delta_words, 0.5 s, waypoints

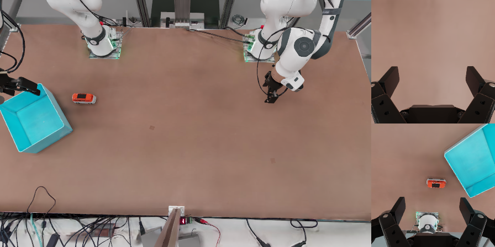R -572 615 324, 1 99 12, -100 1 -2, 88. L 421 866 456, 2 100 -1, -2 0 -100, 87. Camera 1031, 1 95 32, 100 -1 0

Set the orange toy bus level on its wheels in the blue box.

L left 4 up 6 away 10 tipaway 1 tipleft 1
